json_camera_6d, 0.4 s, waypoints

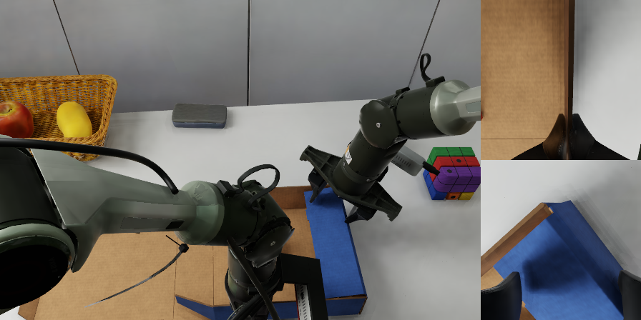R 154 71 715, -15 55 83, 79 56 -23, 59. L 12 212 623, -3 66 75, 5 76 -65, 2. Camera 652, 0 -66 -75
{"right": {"position": [0.154, 0.071, 0.715], "rotation": [0.590, -0.622, 0.515, 0.794, 0.562, -0.231], "gripper": 0.059}, "left": {"position": [0.012, 0.212, 0.623], "rotation": [0.998, -0.012, 0.057, 0.046, 0.755, -0.654], "gripper": 0.002}}

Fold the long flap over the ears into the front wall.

{"right": {"position": [0.162, 0.090, 0.735], "rotation": [0.245, -0.746, 0.619, 0.969, 0.208, -0.133], "gripper": 0.042}, "left": {"position": [0.017, 0.210, 0.625], "rotation": [0.998, -0.035, 0.046, 0.056, 0.761, -0.646], "gripper": 0.000}}
